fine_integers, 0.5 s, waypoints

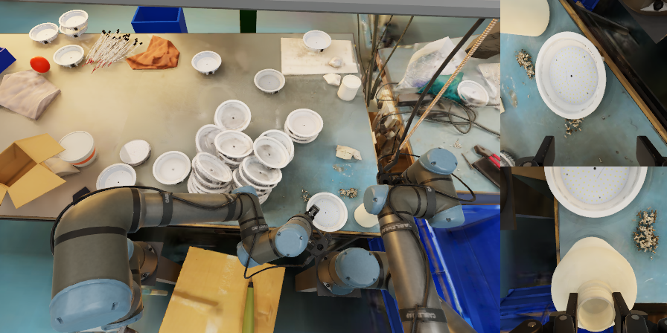R 226 -525 191, -1 0 -100, 100 0 -1, 34. L 156 -243 165, 41 -32 -86, -65 55 -52, 74. Camera -107 -49 1074, 46 2 -89, 5 -100 1
22601,-52499,19077,-22160,-22200,42,3364,15586,-24318,16535,-11888,25501,-7034,7431

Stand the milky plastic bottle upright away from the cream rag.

22608,-52500,19162,-22196,-22239,-16,6019,15617,-23754,17447,-11878,25499,-7049,8008
